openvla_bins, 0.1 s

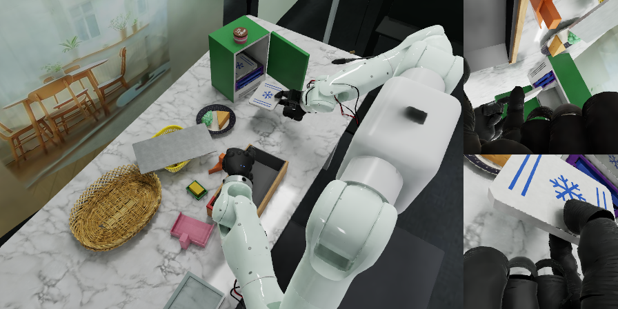R 160 -206 1310, -68 -57 47, -8 -58 -81, 7, tips 12 -132 194, 5 -151 185, -9 -130 105, 7 -131 92, 23 -123 99. L 35 34 1142, 11 17 98, -12 -98 18, 58, tips -43 109 208, -44 184 193, -21 130 100, -12 126 86, 11 123 92. Camera 1079, 0 -57 -82

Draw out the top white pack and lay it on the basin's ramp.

130 133 125 127 122 115 0 128 128 128 128 128 128 128 128 128 128 128 128 128 128 128 128 128 128 128 128 128 160 128 128 128 128 128 128 128 128 128 128 128 128 128 128 128
